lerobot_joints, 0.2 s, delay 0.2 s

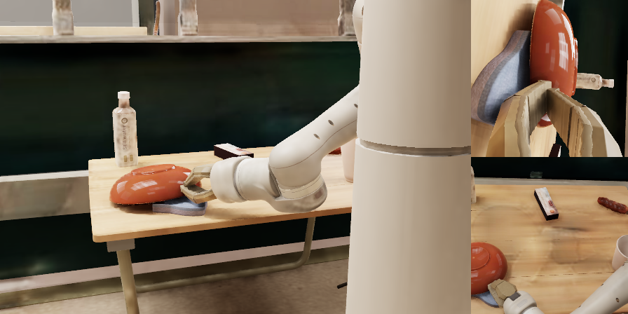R joints -4 80 72 125 9 -81 -157, 456 196 51, 81 53 -24, 20 13 97, 41. Camera -490 403 345, 92 -30 -24, -31 -95 0
{"j1.pos": -4.0, "j2.pos": 80.5, "j3.pos": 72.2, "j4.pos": 124.7, "j5.pos": 8.5, "j6.pos": -81.2, "j7.pos": -157.0, "grip.pos": 29}

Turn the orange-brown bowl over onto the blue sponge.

{"j1.pos": -9.0, "j2.pos": 77.4, "j3.pos": 78.5, "j4.pos": 132.8, "j5.pos": 13.5, "j6.pos": -84.1, "j7.pos": -159.9, "grip.pos": 22}
